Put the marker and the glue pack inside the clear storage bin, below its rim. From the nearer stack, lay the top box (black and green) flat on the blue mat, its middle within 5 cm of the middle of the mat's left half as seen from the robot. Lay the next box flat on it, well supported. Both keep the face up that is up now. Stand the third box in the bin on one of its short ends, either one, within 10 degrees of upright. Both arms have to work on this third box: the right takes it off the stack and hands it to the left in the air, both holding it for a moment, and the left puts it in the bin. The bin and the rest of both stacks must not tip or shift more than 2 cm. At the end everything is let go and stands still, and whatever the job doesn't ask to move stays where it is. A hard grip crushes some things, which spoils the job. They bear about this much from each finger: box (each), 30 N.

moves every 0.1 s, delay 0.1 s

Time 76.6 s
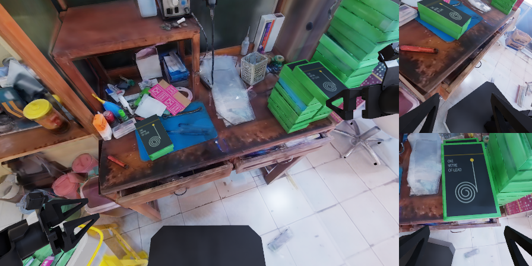C558 R594587328486574566598499522099e646537237 L429626269563550559577470443068e369536213

R501503495
R500502496
R497502498
R497502498
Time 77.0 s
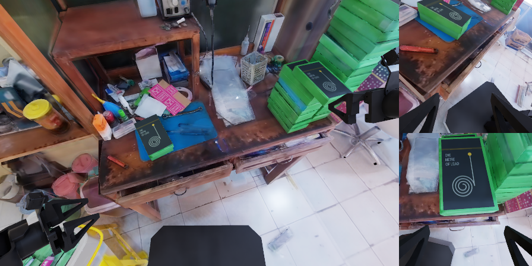C558 R595588327486574566598499522099e647536235 L429626269563550559577470443068e369536213

R496502498
R497502498
R496502498
R497502498
R497501499
R498501499
hold
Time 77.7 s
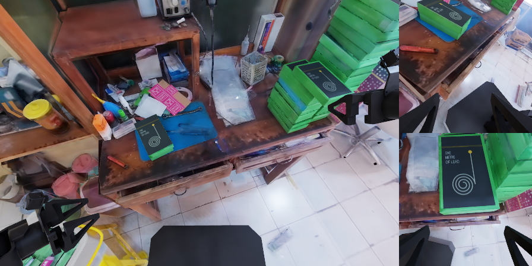C558 R595589326486574565597499522099e646537235 L429626269563550559577470443068e369536213

hold
R496504505501502500500
R492507509501504500500
R492509514
R498509516
R510505519
